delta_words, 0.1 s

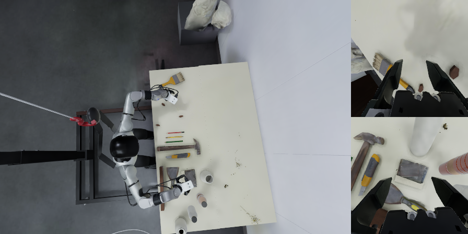R 83 1242 -198, 51 83 23, 41 0 -91, 82. L -13 1310 403, 41 89 17, -54 39 -75, 49. Camera 1360, 1 98 19, 100 -1 0

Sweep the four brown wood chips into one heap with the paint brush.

R right 0 open 1 L left 10 up 4 away 24 tipnear 3 ccw 12 tipright 4 open 1
